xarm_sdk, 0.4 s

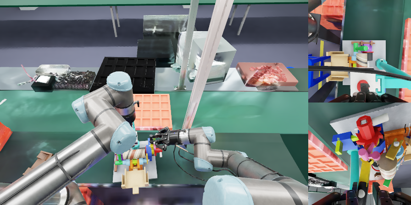R 403 43 177, 14 87 -47, -99 16 0, 30. L 341 142 330, 0 0 -100, 99 14 0, 1. Camera -59 10 974, 68 4 -73, 5 -100 0
right.set_servo_cartesian([403.3, 43.4, 176.9, 180.0, 62.1, -99.3])
right.set_gripper_position(295)
left.set_servo_cartesian([340.7, 142.2, 329.6, -180.0, 0.2, 98.1])
left.set_gripper_position(5)

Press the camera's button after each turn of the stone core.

right.set_servo_cartesian([367.3, 39.5, 175.0, 201.5, 60.0, -72.7])
right.set_gripper_position(286)
left.set_servo_cartesian([340.8, 142.2, 329.7, -180.0, 0.2, 98.1])
